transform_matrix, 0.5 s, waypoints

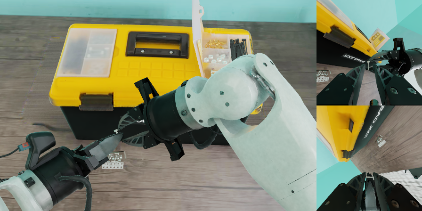R 504 5 201, 18 72 -67, -66 -42 -62, 21. L 494 20 194, 69 -71 -12, -40 -52 76, 20. Camera 89 -51 784, 64 -1 -77, -2 -100 0
right matrix: 0.726 -0.665 0.176 0.504 -0.556 -0.417 0.719 0.005 -0.405 -0.620 -0.672 0.201; gripper: 0.021
left matrix: 0.605 -0.398 0.690 0.494 0.473 -0.517 -0.713 0.020 0.641 0.758 -0.125 0.194; gripper: 0.020

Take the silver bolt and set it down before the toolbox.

right matrix: 0.727 -0.664 0.176 0.504 -0.555 -0.418 0.719 0.005 -0.404 -0.620 -0.672 0.201; gripper: 0.010
left matrix: 0.604 -0.398 0.690 0.499 0.477 -0.513 -0.714 0.015 0.638 0.761 -0.120 0.194; gripper: 0.000
